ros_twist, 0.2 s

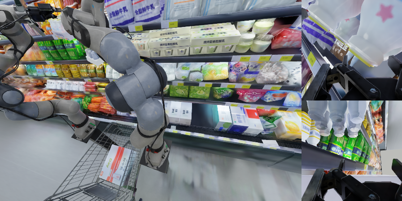R 361 155 211, 21 81 -55, -97 25 -1, 88. L 411 288 331, 68 -69 -25, 43 65 -62, 78. Camera -230 -561 442, 55 34 -76, 33 -93 -18

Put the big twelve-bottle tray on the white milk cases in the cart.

right_twist: {linear: {x: -0.060, y: -0.021, z: 0.006}, angular: {x: -0.02, y: 0.00, z: -0.06}}
right_gripper: {position: 0.088}
left_twist: {linear: {x: -0.023, y: 0.005, z: -0.002}, angular: {x: 0.00, y: -0.03, z: 0.01}}
left_gripper: {position: 0.078}
